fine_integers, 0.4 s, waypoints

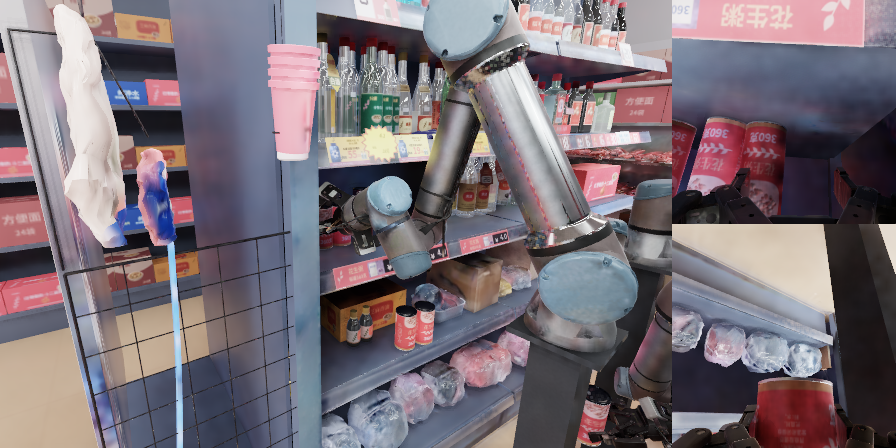R -31 103 -28, 79 47 -39, -51 86 0, 65. L 514 494 430, 88 -16 -45, 15 99 -7, 75. Camera -201 1040 702, 75 -60 -27, -63 -78 -1
-3066,10330,-2778,-5259,19197,3518,6476,51447,49420,42956,1076,20374,-1654,7463

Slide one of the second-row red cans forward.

-3060,10333,-2775,-5266,19190,3524,2406,53284,47957,41978,1932,18546,-1486,7460
